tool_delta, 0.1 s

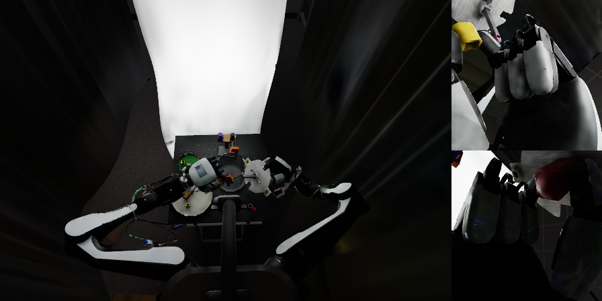R 154 945 485, -75 -54 -39, 45 1 -89, 26, tips 40 97 69, 43 48 76, 23 76 1, 39 72 -12, 53 71 -25. L -6 913 441, 76 61 -24, 64 -61 46, 18, tips 34 -95 75, 36 -54 81, 15 -76 10, 30 -76 -4, 44 -76 -15. Camera 1157, 1 84 54, 100 -1 0

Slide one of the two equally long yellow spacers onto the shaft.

R500500500500500500474t500500500i500500500 L467546495489495518482i500501500m500500500r500500500
